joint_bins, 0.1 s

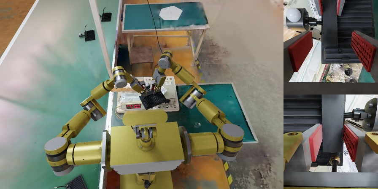R joints -28 101 -136 73 53 -112 133, 486 -105 283, -7 21 -98, 94 35 1, 30. L joints -147 -106 146 -91 -44 100 -11, 456 -35 328, 15 -43 -89, -94 -35 1, 55. Camera -192 18 1323, 53 -2 -85, -7 -100 -2

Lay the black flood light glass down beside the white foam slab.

127 119 132 134 129 124 129 0 127 135 123 120 122 134 128 173
